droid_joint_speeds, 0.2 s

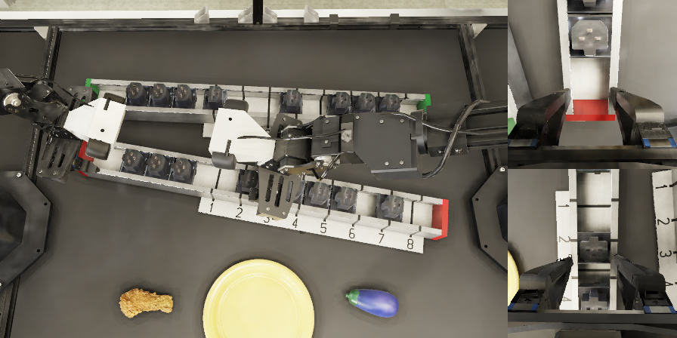R joints -7 17 14 -3 37 6, 67 5 75, 7 39 -92, 98 -20 -1, 49. L joints 38 -18 56 -10 46 56, 121 280 56, -3 -17 -98, -98 19 -1, 45. Camera -119 10 684, 32 0 -95, -1 -100 -1

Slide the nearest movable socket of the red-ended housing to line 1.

[0.00, 0.11, -0.11, -0.03, 0.02, 0.02, 0.30, 0.02, 0.00, 0.01, 0.00, 0.00, 0.02, 0.30]
